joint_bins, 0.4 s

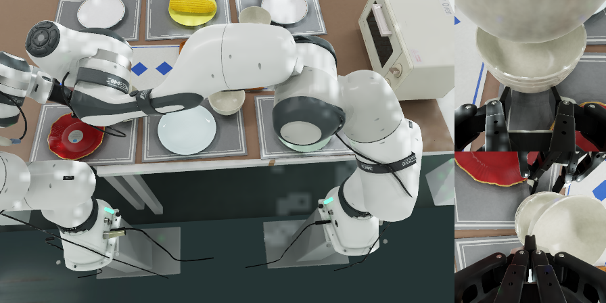R joints 67 35 9 -68 -23 107 -12, 267 294 165, 26 2 -97, 96 8 26, 2. L joints -4 -16 18 -160 -47 117 141, 324 353 43, 0 -74 -67, -100 0 1, 47. Camera -257 -12 931, 41 -2 -91, -5 -100 0

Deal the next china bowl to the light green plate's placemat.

123 107 128 95 130 138 138 1 128 128 128 128 128 128 128 137
